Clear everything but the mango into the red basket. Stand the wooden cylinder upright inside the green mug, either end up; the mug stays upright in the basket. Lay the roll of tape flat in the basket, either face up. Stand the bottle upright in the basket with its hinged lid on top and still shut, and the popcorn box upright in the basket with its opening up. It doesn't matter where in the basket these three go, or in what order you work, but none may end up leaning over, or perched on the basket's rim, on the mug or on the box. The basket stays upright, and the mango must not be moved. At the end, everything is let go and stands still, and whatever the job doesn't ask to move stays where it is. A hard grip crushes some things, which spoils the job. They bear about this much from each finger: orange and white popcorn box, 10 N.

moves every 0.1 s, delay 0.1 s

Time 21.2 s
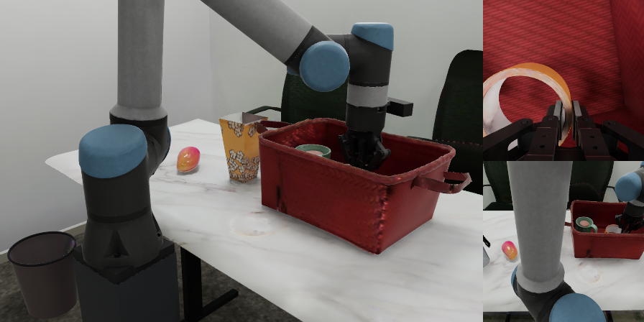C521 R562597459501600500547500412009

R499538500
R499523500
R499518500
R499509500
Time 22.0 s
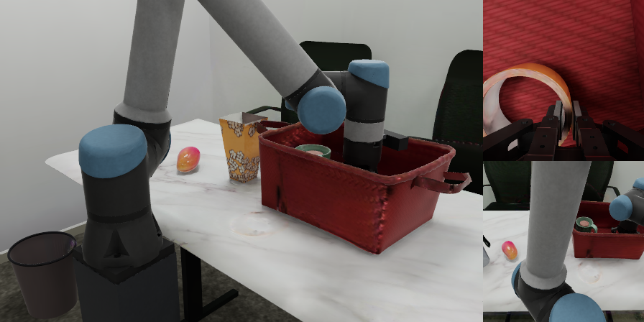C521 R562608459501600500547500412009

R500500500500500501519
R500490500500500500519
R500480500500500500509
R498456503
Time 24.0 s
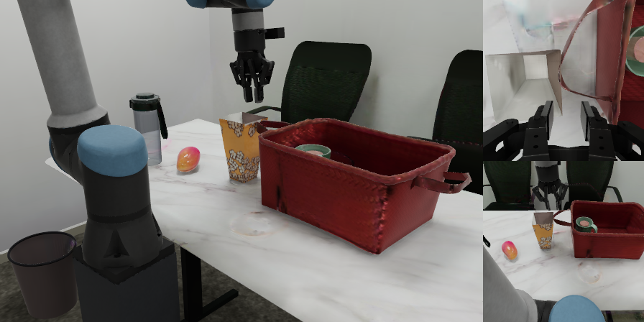C521 R504560527508599492570488430028

R463512545499496498500
R478522528
R487523517
R496516506
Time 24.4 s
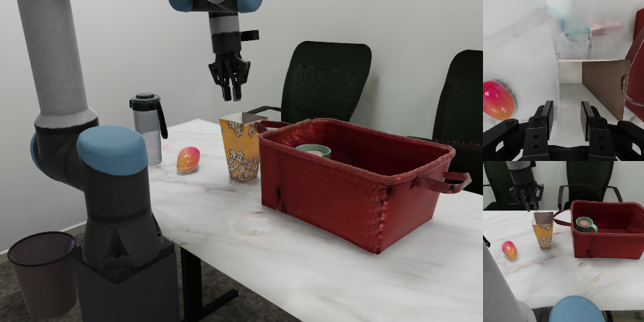C521 R495566539510599491572487432028

R497507503
hold
hold
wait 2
R499507500500498500490
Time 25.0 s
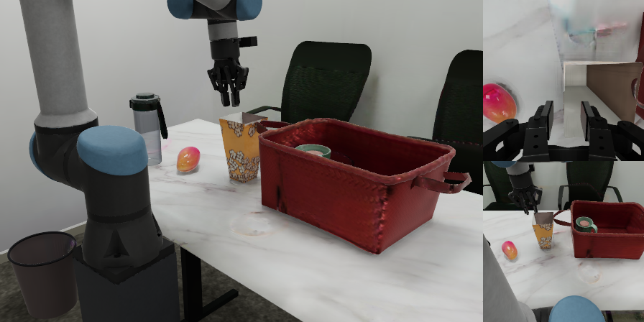C521 R494568540510599491572487432028

R498515501500497500490
R499524500500498500491
R501527499
R502527498
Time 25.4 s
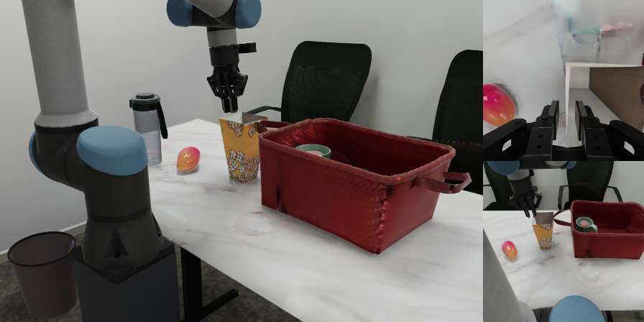C521 R494574540510599491574487434018

R502525497
R501516498
R501508498
hold
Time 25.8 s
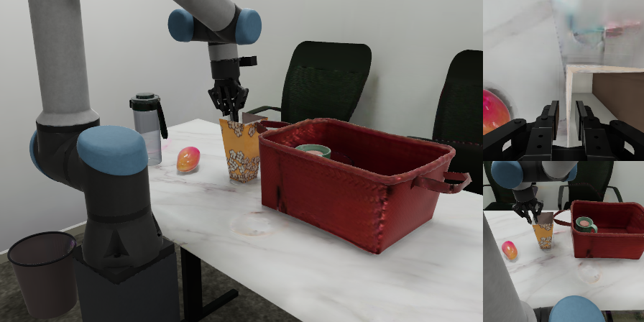C521 R494581540510599491574487434018

hold
hold
R500500500500500500487
R500500500500500500487
R500500500500500500488
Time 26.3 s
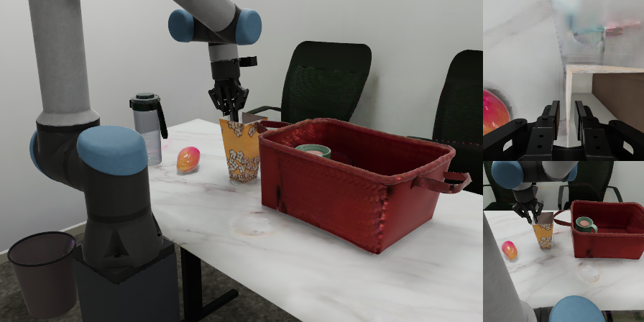C521 R494581540510599491574487434005

hold
R499493501
R498486502
R498469502
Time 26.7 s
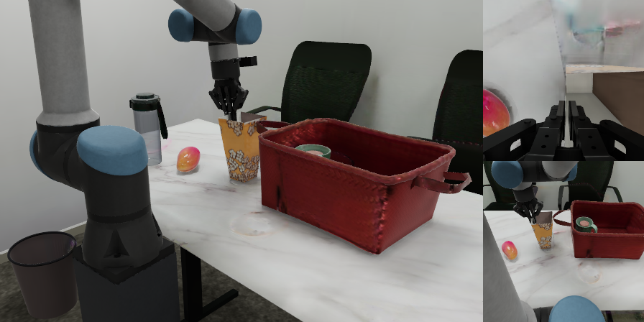C521 R494579540510599491574487434005

R499457502
R500440502
R500434502
R500428502
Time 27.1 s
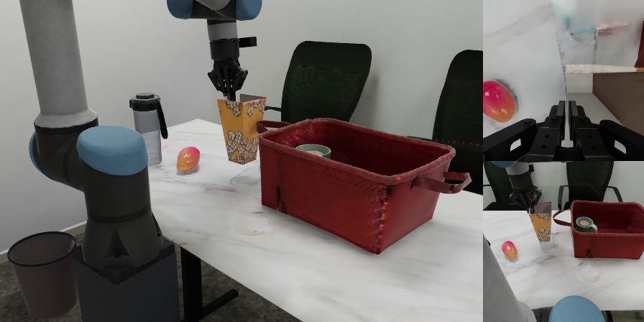C521 R494559540510599491574487434005

R500428501
R501428501
R502429500
R507438495
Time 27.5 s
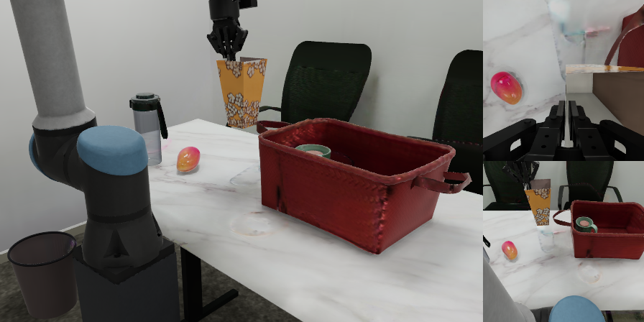C521 R494537540510599491574487434005

R512446491
R524462482
R531471477
R543486468
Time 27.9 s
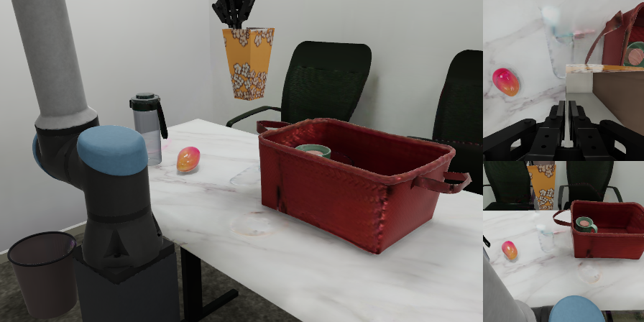C521 R501523535510599491574487434005

R549494464
R554505460
R553511460
R552516460
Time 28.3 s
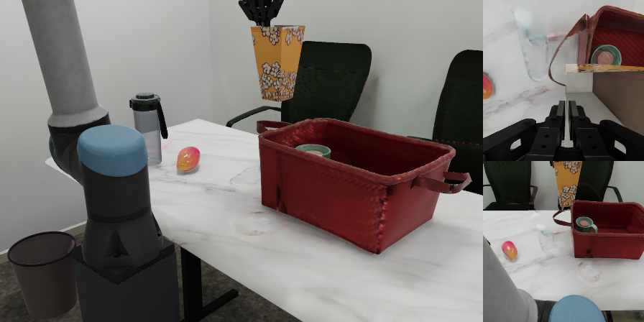C521 R520524521510599491574487434005

R551517461
R551518461
R552518461
R552520461
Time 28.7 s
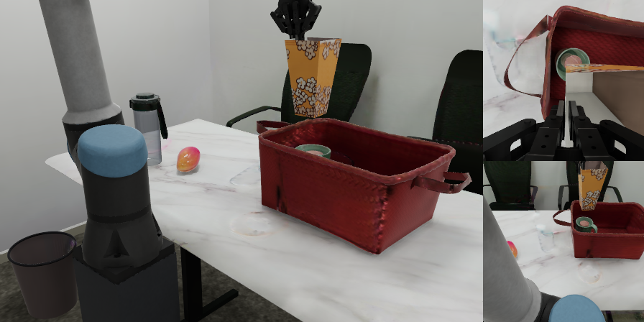C521 R538530507510599491574487434005

R552521461
R546522466
R541521470
R528517479
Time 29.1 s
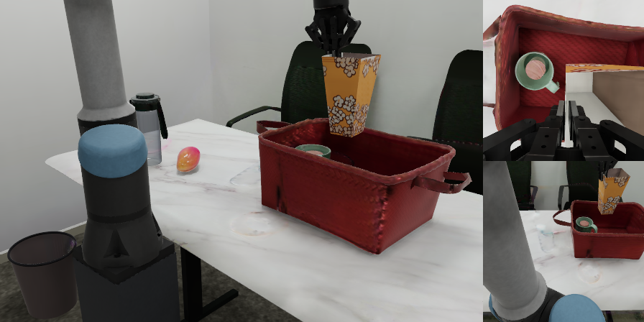C521 R555538494510599491574487434005

R520513485
R508506494
R503503498
hold
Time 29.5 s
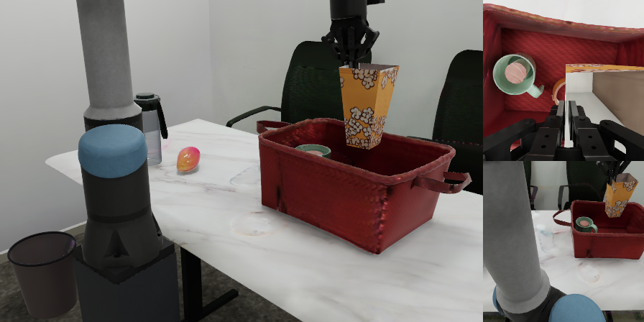C521 R560541491510599491574487434005

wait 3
R506504496
R511508492
R523521483
R531531477
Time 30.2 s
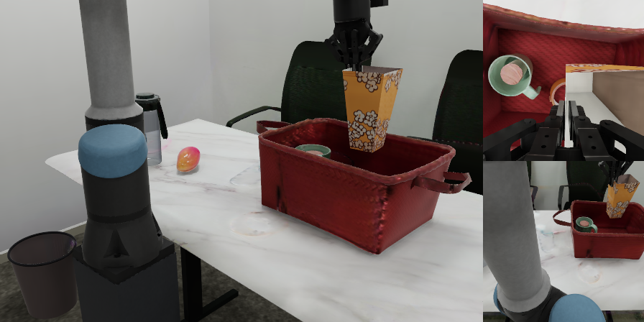C521 R564544488510599491574487434005

R536547474
R534556475
R524562482
R516561487
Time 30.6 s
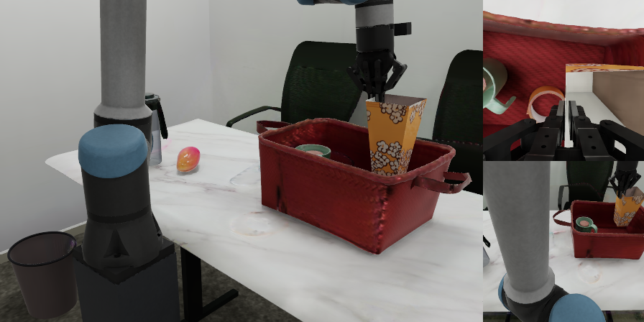C521 R576562479510599491574487434005

R506549495
R503539497
R500524500
R500518500
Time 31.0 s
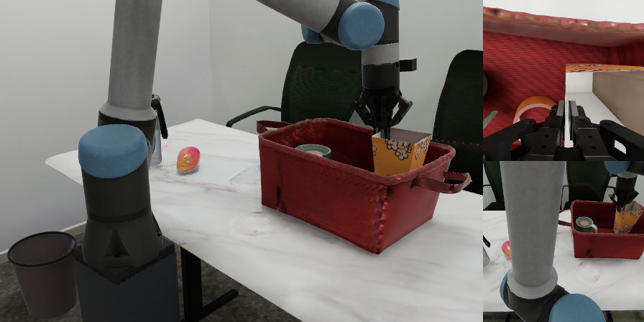C521 R577577478510599491574487434005

R500508500
R500505500
hold
hold
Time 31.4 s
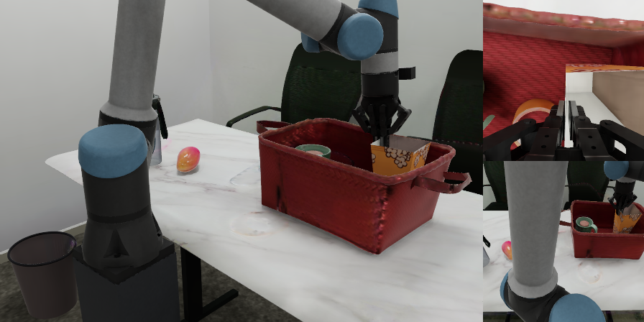C521 R577579478510599491574487434005

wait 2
R500500500500500500540
R500499500500500500540
R500489500500500500540
R500480500500500500540
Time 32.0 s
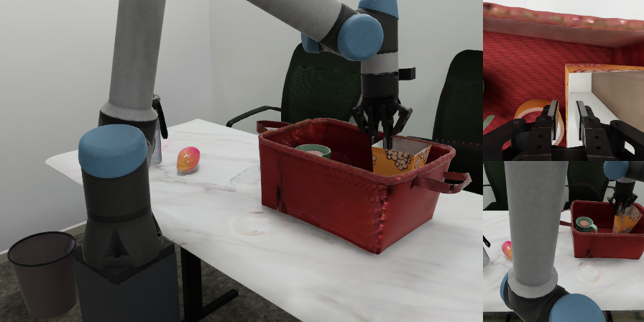C521 R577578478510599491574487434036

R498459502500500500540
R495445504500500500540
R479443513500502500532
R465453520500503500521
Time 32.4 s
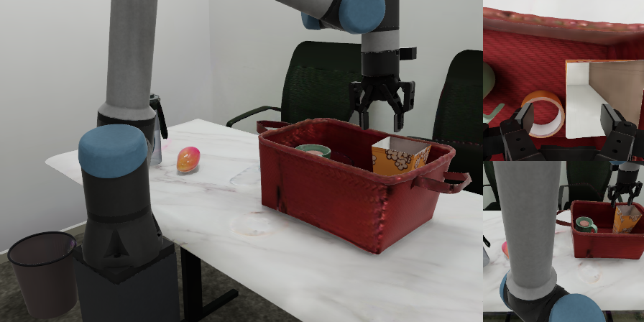C521 R575563479509599491574488434076

R446470531500504500509
R437480535501505500500
R430490539501506500500
R430492539501507500500
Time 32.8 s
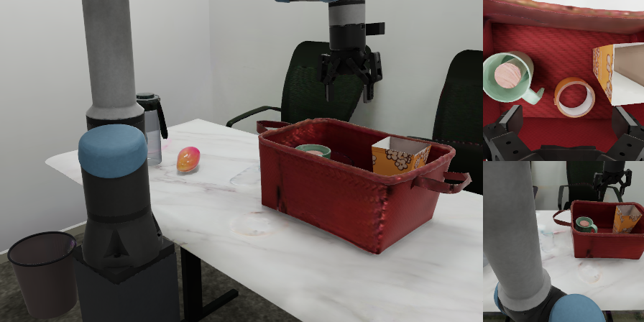C521 R550555493507599492569489428085

R430494539501507501500
R430495539502508501500
R430495538502508501500
R429495539502508501500
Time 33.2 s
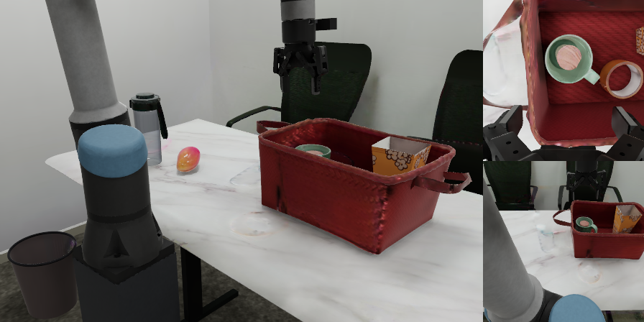C521 R529554505505600493563491422085

R429495539502509501500
R429496539502509501500
R429496538502509501500
R429496538502509501500
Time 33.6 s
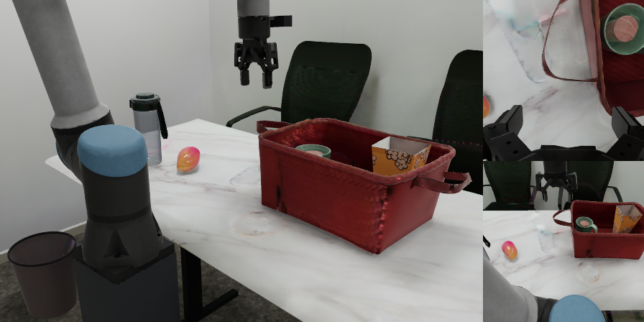C521 R503553520503600494554494416085

R429495538502509501500
R429496539502509501500
R430495539502508501500
R430495539502508501500
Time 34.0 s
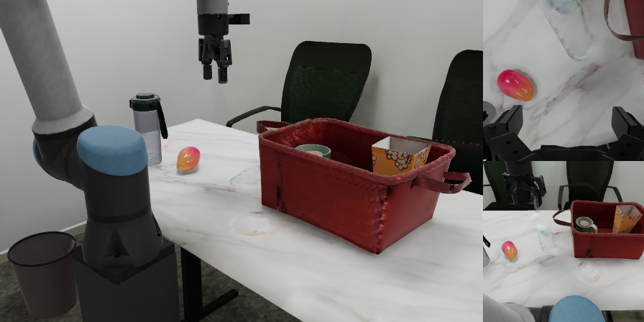C521 R478552533501600496544496410085

R431494539502507500500
R430494539502507500500
R431497540502506500500
R431500540502506501500
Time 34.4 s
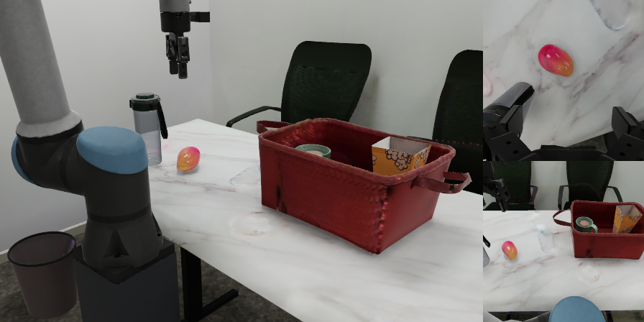C521 R453551547500600498536498407085

R441513535501505500500
R450523529501504500500
R470529518
R483527510
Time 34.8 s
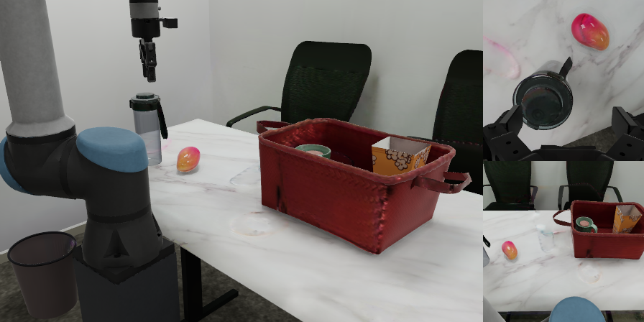C521 R434558558500600499531499405085

R495516503
R498507501
hold
hold
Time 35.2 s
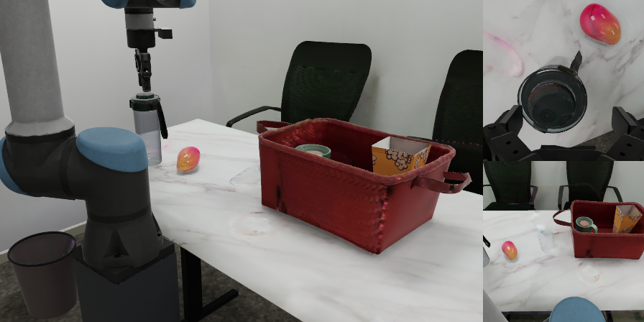C521 R433563559500600499531499405085

R498502507
R498504515
R498508514
R499510508
R499514502
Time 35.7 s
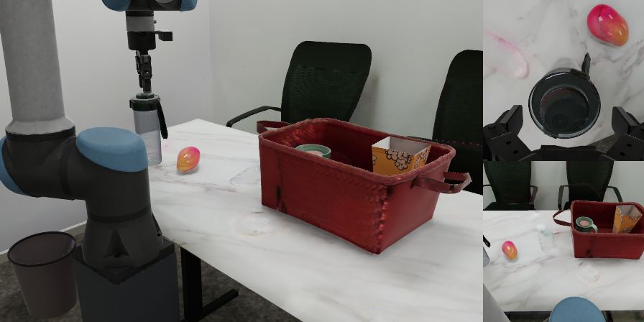C521 R433565562500600499531499405085

R500516501
R500519500
R500520500
R500514500
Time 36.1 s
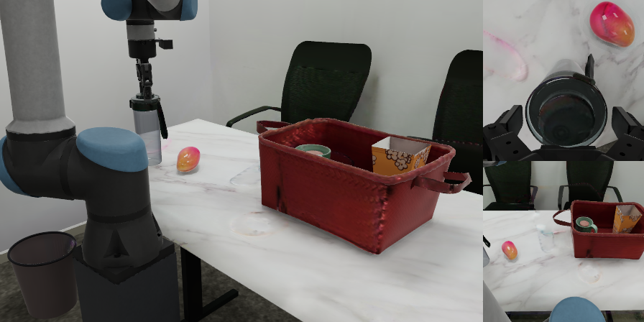C521 R433571563500600500531500405085

R500506500
hold
hold
R500499500500500500460
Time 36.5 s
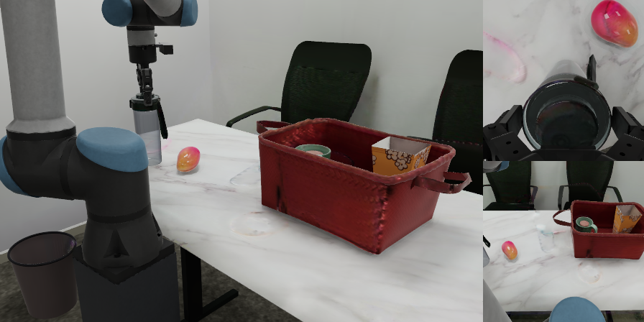C521 R433573563500600499531500405085

R500499500500500500460
R500499500500500500460
R500497500500500500460
R500490500501500500460
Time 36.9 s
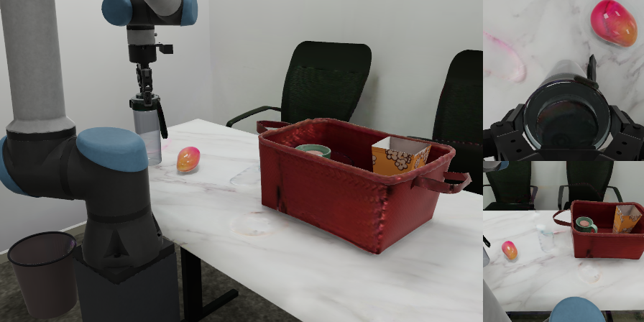C521 R433573563500600499531499405076

R500483500500500500460
R504462499
R508446498
R521431491
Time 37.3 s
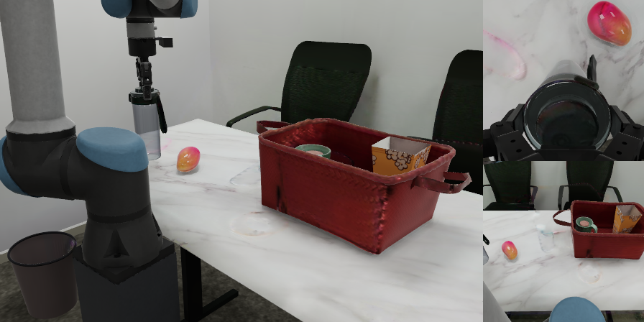C521 R433563562500600498531499405076

R531430486502499500490
R546435479
R553442475501498500490
R561453470
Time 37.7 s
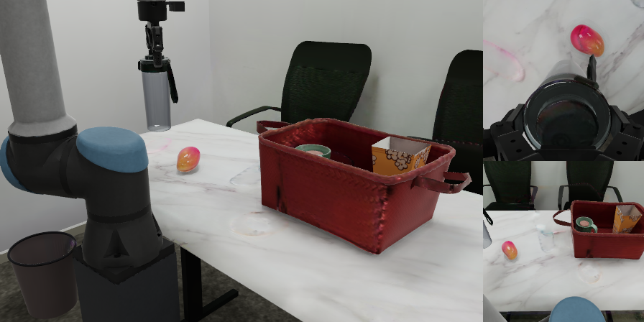C521 R447541555499600499532499405076

R564458468501497500490
R567467466
R569471466501497499490
R570477465501497499490
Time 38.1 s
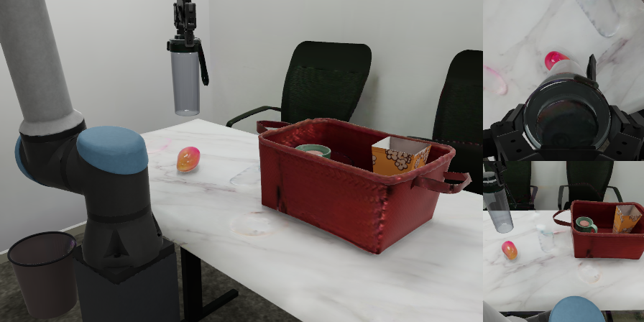C521 R471529543499600499535499406076

R571478465501497499490
R571480464501497500490
R571480464501497499490
R571481464501497499490
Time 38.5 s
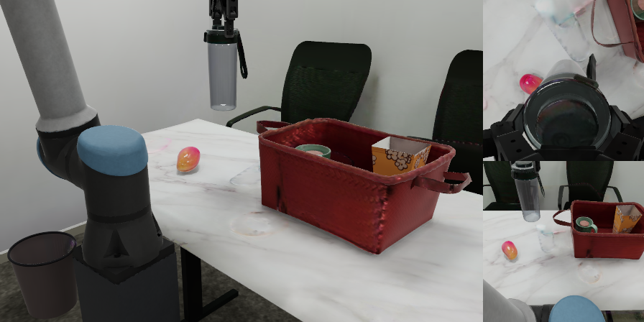C521 R499522528499600499539500408076

R571481464501497499490
R571482464500497500490
R571482463500497500490
R572485464500497500490
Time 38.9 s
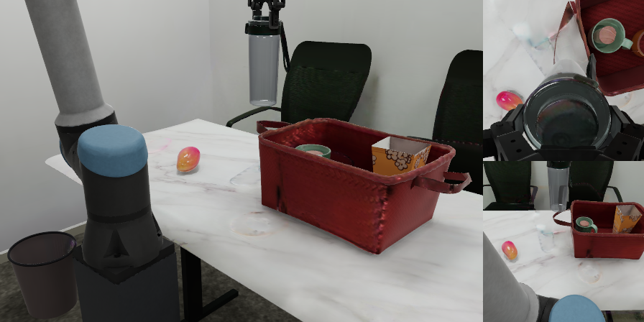C521 R521517517499600500542500409076

R572488463
R572495464500497499490
R572501463
R567514466500497499490
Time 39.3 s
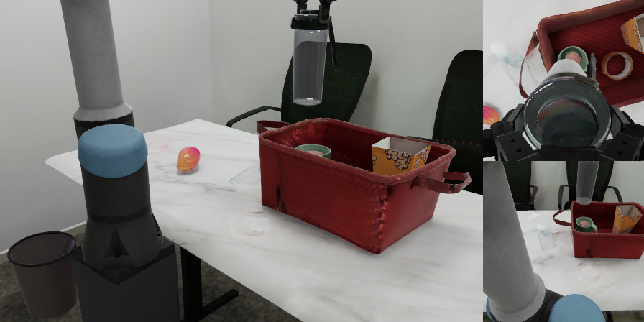C521 R547515504499600500546500411076

R562524468
R543528478
R528525486
R510514494
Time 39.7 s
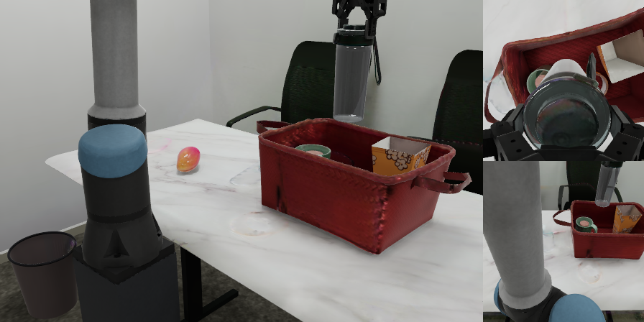C521 R564524495500600500547500412076

R505505497
hold
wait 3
R504508498
R507516496
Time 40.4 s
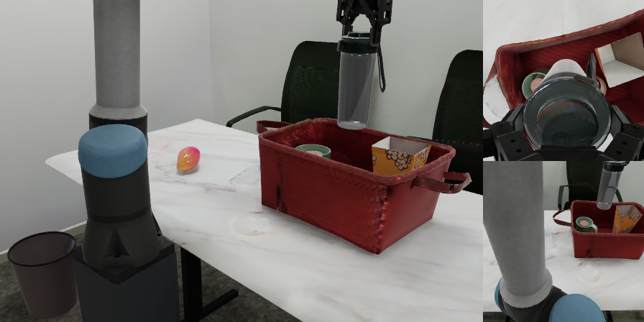C521 R565526495500600500547500412076

R508539495
R507555496
R504572498
R502575499
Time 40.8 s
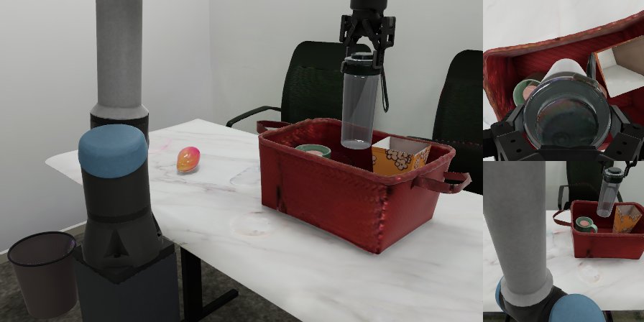C521 R568543493500600500547500412076

R500569499
R500560499
R500543500
R499534500
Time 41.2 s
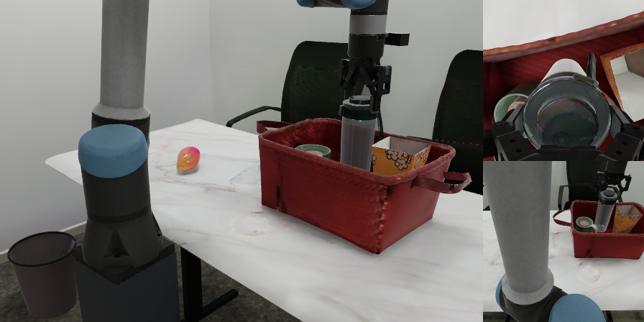C521 R568565493500600500547500412076

R499521500
R499517500
R499508500
R499505500
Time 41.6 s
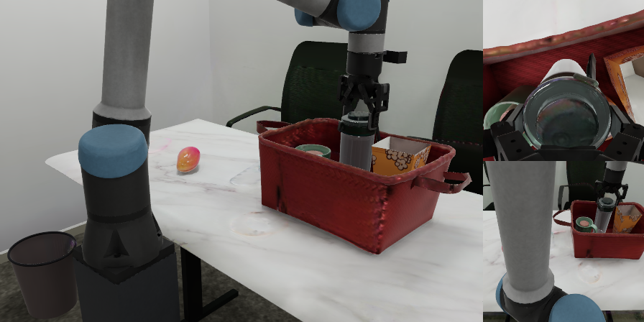C521 R568571493500600500547500412076

hold
hold
R499502500500499500514
R499503500500499500509
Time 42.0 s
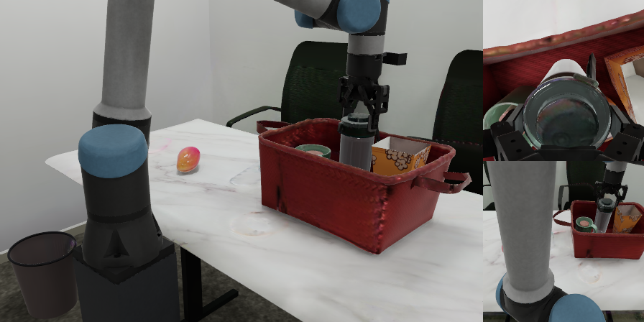C521 R568571493500600500547500412076

R492504495500499500509
R484504491500500500505
R479492488
R480479490
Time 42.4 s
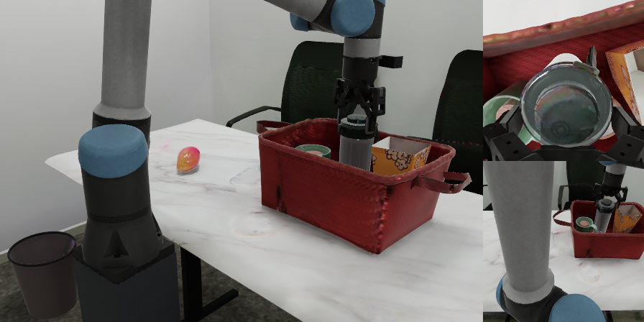C521 R563572491500600500547500412085

R488456493
R494443497
R500445499
R500459500
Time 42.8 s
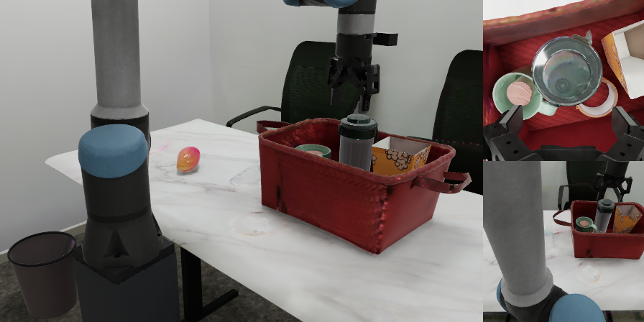C521 R560555489500600500547500412085

R500479500
R501489500
R501497500
R501497500
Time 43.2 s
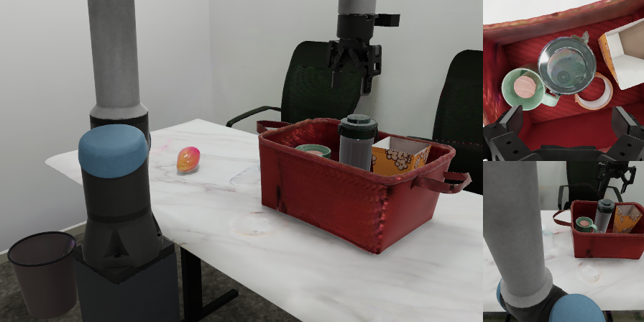C521 R560551489500600500547500412085

R501497500
R500497500
R500498500
hold
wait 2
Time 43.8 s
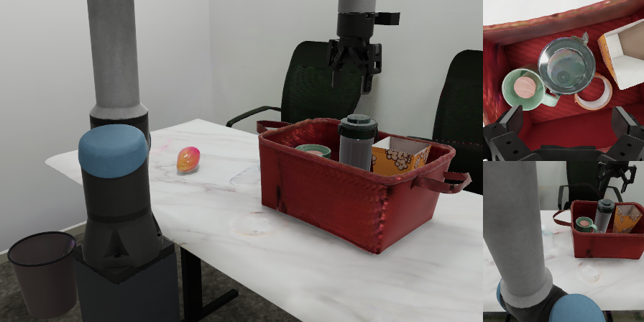C521 R560550489500600500547500412085

hold
hold
hold
hold
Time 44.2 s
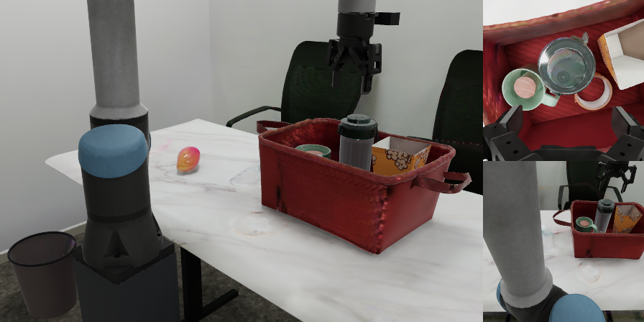C521 R560550489500600500547500412085

hold
hold
hold
hold
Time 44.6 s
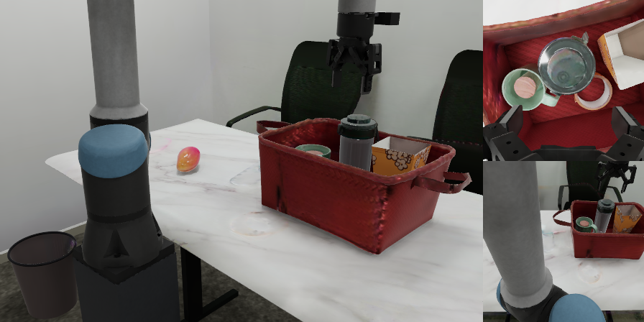C521 R560550489500600500547500412085

hold
hold
hold
hold
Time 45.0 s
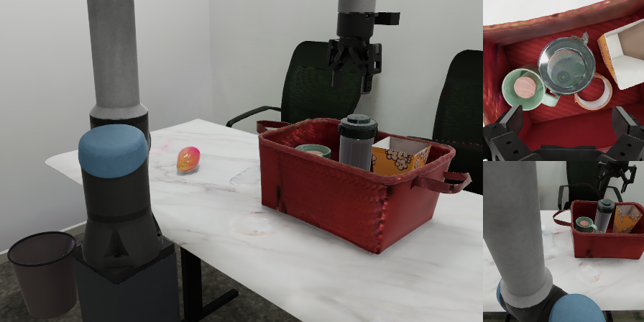C521 R560550489500600500547500412085

done
